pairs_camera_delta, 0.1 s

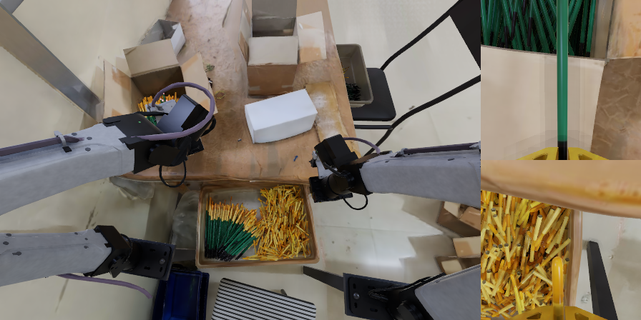R 237 97 615, 0 31 95, 99 -10 3, 4. L -156 -52 547, -17 -20 97, 93 -36 9, 3. Camera 653, -8 -41 -91

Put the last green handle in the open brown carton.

R: position x=-30 y=+38 z=-1 rotation rx=+1.9 ry=-9.1 rz=-18.0 grip=-4 | L: position x=-39 y=-58 z=+11 rotation rx=-0.1 ry=+1.7 rz=+5.2 grip=-3
